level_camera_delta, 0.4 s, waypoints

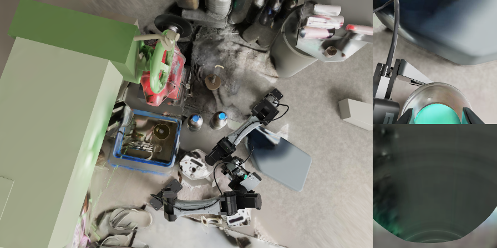R 271 1356 -84, 58 20 -79, -81 0 -59, 76. L 274 1211 -87, 43 76 48, 75 -1 -66, 30. Camera 1502, 0 99 14, 100 0 0

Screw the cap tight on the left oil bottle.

R500500500500501499459 L499510501500501503470
